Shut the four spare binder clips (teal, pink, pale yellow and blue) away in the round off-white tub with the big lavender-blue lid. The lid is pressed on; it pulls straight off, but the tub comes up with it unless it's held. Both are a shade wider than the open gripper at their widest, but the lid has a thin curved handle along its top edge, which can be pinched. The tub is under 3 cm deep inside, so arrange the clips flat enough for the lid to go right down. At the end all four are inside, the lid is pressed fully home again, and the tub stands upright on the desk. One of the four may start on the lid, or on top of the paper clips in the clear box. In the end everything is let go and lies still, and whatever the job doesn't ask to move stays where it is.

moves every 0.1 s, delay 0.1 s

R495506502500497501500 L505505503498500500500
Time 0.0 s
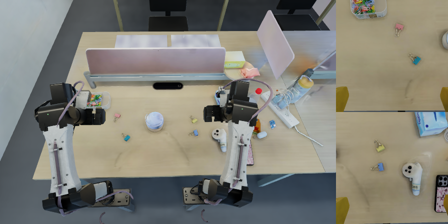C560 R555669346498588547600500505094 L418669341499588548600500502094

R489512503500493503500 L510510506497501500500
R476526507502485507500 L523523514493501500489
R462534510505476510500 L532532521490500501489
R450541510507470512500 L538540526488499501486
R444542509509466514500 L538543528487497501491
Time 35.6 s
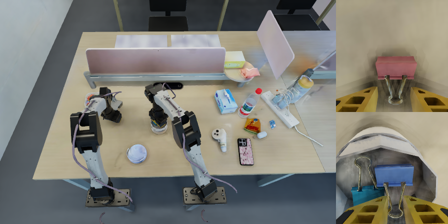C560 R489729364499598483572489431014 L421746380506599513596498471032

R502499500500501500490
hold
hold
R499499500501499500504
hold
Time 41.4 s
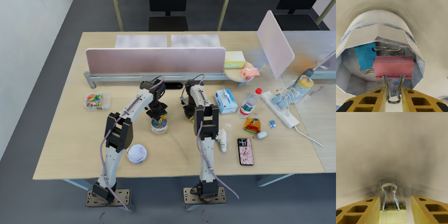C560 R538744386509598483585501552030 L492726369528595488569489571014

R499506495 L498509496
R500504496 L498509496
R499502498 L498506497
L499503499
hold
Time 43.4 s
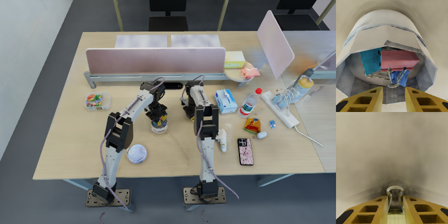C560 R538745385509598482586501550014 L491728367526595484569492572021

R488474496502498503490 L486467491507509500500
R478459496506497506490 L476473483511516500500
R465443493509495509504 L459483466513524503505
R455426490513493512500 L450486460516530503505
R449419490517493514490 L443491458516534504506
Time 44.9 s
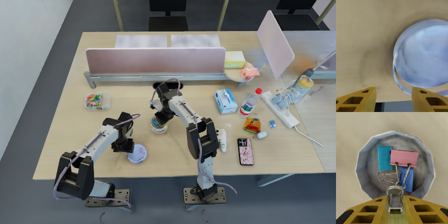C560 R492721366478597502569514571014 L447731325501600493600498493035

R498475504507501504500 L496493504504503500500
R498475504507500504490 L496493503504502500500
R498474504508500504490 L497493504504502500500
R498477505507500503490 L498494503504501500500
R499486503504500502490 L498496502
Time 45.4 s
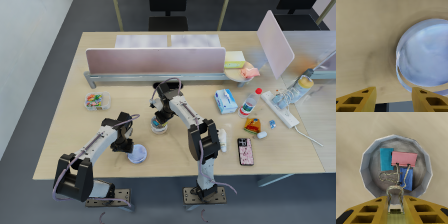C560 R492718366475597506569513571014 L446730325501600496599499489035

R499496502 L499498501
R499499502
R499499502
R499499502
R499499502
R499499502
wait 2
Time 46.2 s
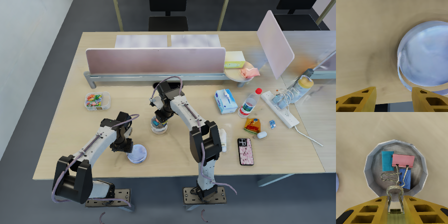C560 R492715366474596509569512571014 L446729326501600497599499489035

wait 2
R500502500
R496506501 L502505501
R491509501 L504510503
R483516503 L504516503
R477522505 L504521502
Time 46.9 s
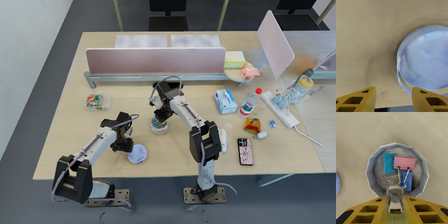C560 R490715367473596509569512572014 L446730327501600500599499489035

R481526505 L503523499496500501500
R488527503 L503521497496500501500
R496525501 L502516497496500501500
R501527496499502497490 L502514498496499501500
R505528491497501496490 L502510498497499501500
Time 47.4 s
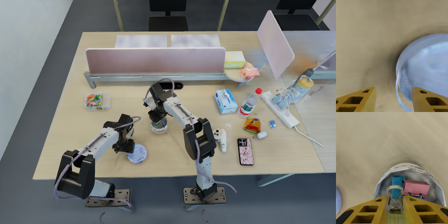C560 R482721369471595511568512572014 L447736328501600500599499488035

R506526490496501496490 L502508497497499501500
R506520493497501496490 L502506497497500501500
R506517494498501497490 L502505497
R506516494498501497490 L501505497
R506515494498500496490 L501505498
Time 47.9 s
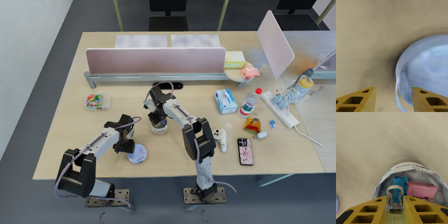C560 R482724368472595511569512572014 L447737328501600500599499488035

R505513495498500497490 L501504498
R505512495498500497490 L501503499
R505511496498500497490
R503508498
R502505499
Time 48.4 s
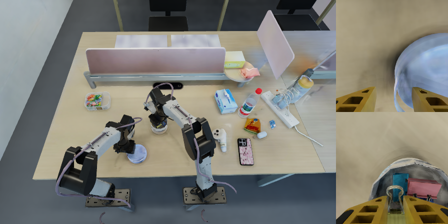C560 R483726367473596510569512571014 L447738327500600497599499489035

R501504499
R501503499
hold
hold
hold
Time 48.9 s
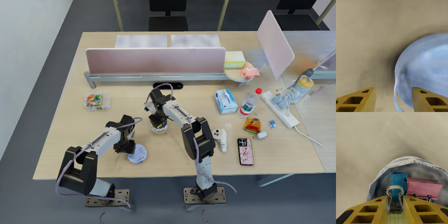C560 R484728367475596509569512571014 L447739327500600497599499489035

hold
hold
R500500499500500500514 L500499500500500500464
R500500500500500500508 L500499500500500500464
R500500500500500500505 L500500500500500500489
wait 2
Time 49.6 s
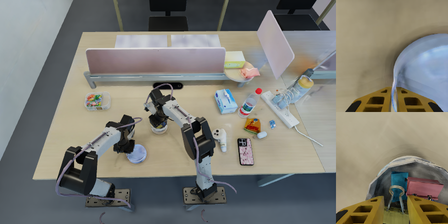C560 R484728367475596509569512571022 L447739327500600497599499489003

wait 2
R500494500
R500489500
R500478500501500501500 L500494500
R499465504503500503500 L500489500
R505459505509497511500 L500474502
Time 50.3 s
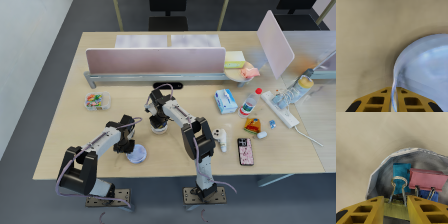C560 R485727365477597505569513571022 L447739327500600496599499489003

R512458503515495518500 L501460506
R527465494521491527500 L503448512506500498498
R539474487524488532500 L504444513507500497498
R543483480526486534500 L507445517507500498498
R540488475527483534500 L511448522506500498498
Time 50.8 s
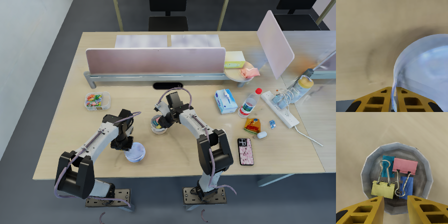C560 R495720365451583527563512577022 L447724326499600493599500489003

R535488473527482533500 L518456532506500498498
R530486473528482532500 L523466539504499499498
R519484476523485526500 L527480543
R511483478518487521500 L528488545
R502481485512489514500 L529493546
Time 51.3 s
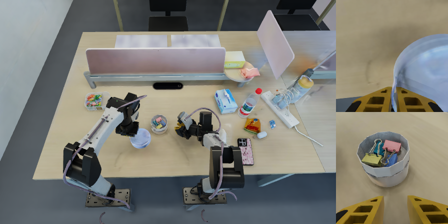C560 R512722358423548543551505586022 L456711340500600497599499488003

R499483490508492509500 L529495547
R498486495506495505500 L529497546
R501489497504497503500 L529498546
R502490498504498502500 L525501540
R502490499504499502500 L523503536
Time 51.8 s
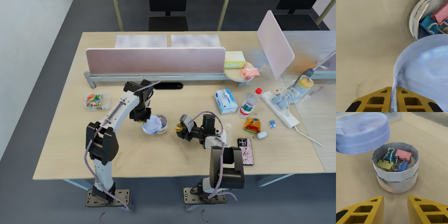C560 R511720356417538539544504590022 L468712360500600497599500488003

R501491500503499501500 L515503525
R501493500 L511501518
R501496500 L505498509
R501497501 L503496506
R500498501 L501495503
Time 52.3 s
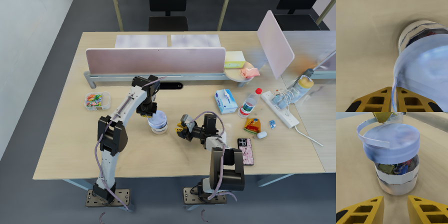C560 R512718355416536539543502590022 L474714368500600497599500489003

L501496503
L500496502
L500497502
L500497502
L500498501
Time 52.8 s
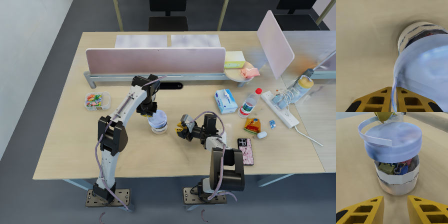C560 R512718355416536539543502590022 L474714368500600498599499489003

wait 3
R501499502
R501499502
R500499502 L501503500
R500499502 L501505499499500501498
L502510497
L503514496498500502498
L502516495497500502498
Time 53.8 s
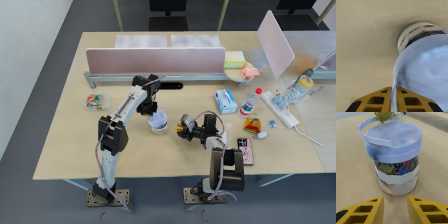C560 R512717355416536539543502590022 L474714368500600498599500489003

L501518496497500502498
L499519497
L499519496
L499519495
L499519495
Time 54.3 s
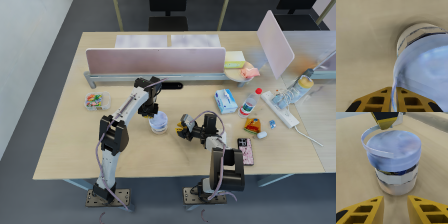C560 R512717355416537540543502590022 L475718368499600497599501489003

L498522495
L498524494
L496526492
L496525492
L497525493
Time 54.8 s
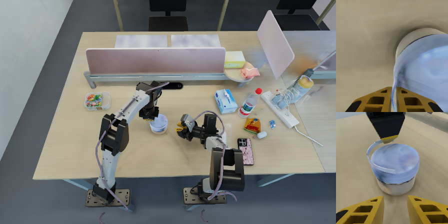C560 R512717355416537540543502590022 L475726369499600497599501489003

L496529492
L496532492497500502498
L496531490496500502497
L497523492495500502497
L497516493494500503498
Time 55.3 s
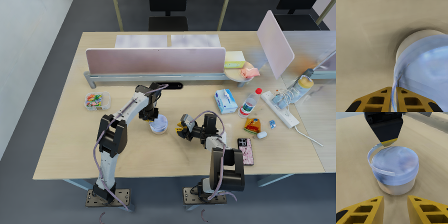C560 R512717355416536540543502590022 L475727369500600500599500489003

L498510495494500503498
L499503496495500502498
L500498498497500501498
L500493499
L501489501
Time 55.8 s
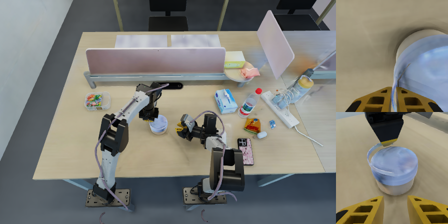C560 R512717355416536540543502590022 L475727368498600496599501490003

L502485503
L503487504
L503490503
L502495502
L502495501
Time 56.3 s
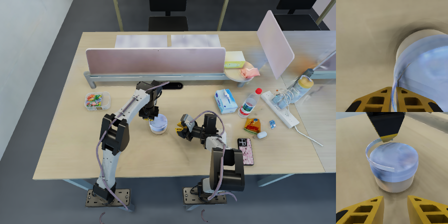C560 R512717355416536540543502590022 L475725368498600496599502490003

L502495501
L502495501
L502496501
L501496501
L501497500
L501497500
L501498500
L500497500
L500498500
L500498500
L500498500
L500498500
L500498500
L500498500
L500498500
L500498500
L500500499
L500502499
L499506497
L499509496
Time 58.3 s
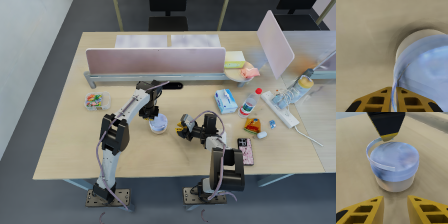C560 R512717356416536540543502590022 L475724369498600496599502490003

L498510494
L498508493
L498504495
L498502495
L499502495499500500535
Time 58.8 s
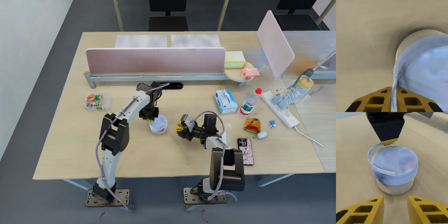C560 R512717356416536540543502590022 L475727369498600496599502490003

L499502495499500501535
L498502496499500501520
L498504496
L498505496
L498504496
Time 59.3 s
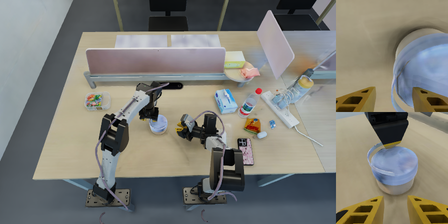C560 R512717356416536540543502590022 L475726368498600496599501490036

L499499498
L500494500
L500485500
L501476502
L501467500
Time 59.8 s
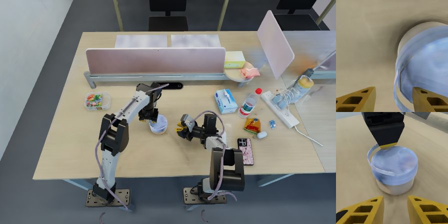C560 R512717356416536540543502590022 L474726366497600494599502490036

L500464498503500498500
L495465489
L493465484503500499500
L493472484
L492483484
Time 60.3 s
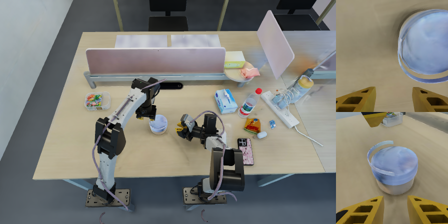C560 R512717356416536540543502590022 L472712363499600497599501490036

L495497490
L497504493497500501500
L498505496
L499503497
L499501498
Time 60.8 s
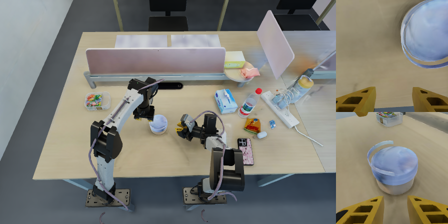C560 R512717356416536540543502590022 L471709360499600497599501490036

L499501498
hold
hold
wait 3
R497507500500502501500
R493515501500504501500
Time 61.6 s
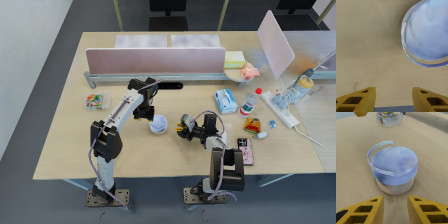C560 R512717356416536541544500590022 L471709359498600496599501490036

R486537497496507502500
R478557492492510503500
R476564493487511503506
R478563495484512503506
R481550501486510501500
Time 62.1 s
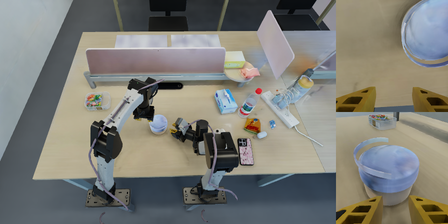C560 R504728360418528549549492587026 L471709359498600496599501490036

R483540503488507500500
R485524507492505499500
R485511511496504499500
R485504511499503500500
R485504510499503500500
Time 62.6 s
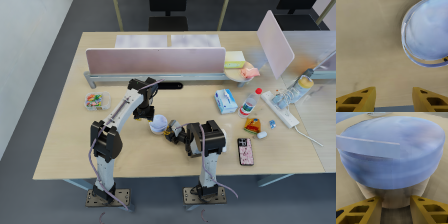C560 R497739362420532551554501584027 L471709359498600496599501490036

R486505508498502499500
R485504508498502499500
R488504506
R490505504497502499500
R499505498497502499500
